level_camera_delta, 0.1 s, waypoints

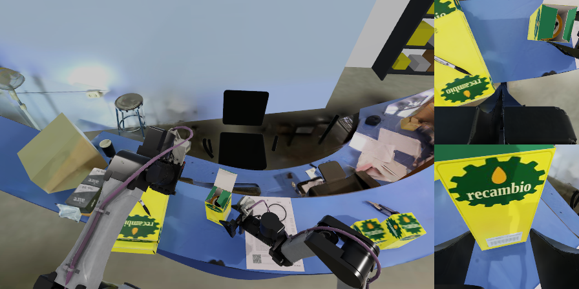R 51 824 372, -78 14 61, 62 1 79, 74. L -126 603 354, 21 86 47, 93 -2 -38, 0. Camera 885, 1 75 66, 100 -1 0

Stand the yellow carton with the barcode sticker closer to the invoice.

R510491502504509503460 L532504501501500500500
